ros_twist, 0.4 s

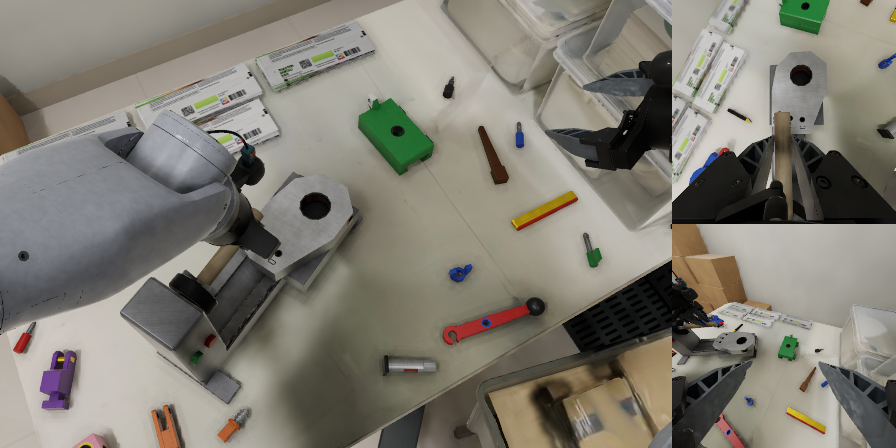R 353 -405 295, 77 30 -56, 37 -93 1, 82. L 459 -18 155, 23 -19 -95, -87 -48 -11, 19. Camera 117 23 809, 41 -21 -89, -47 -89 0

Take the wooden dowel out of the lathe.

right_twist: {linear: {x: 0.000, y: 0.000, z: 0.000}, angular: {x: 0.00, y: 0.00, z: 0.00}}
right_gripper: {position: 0.082}
left_twist: {linear: {x: 0.012, y: -0.017, z: 0.001}, angular: {x: 0.00, y: 0.00, z: 0.00}}
left_gripper: {position: 0.000}
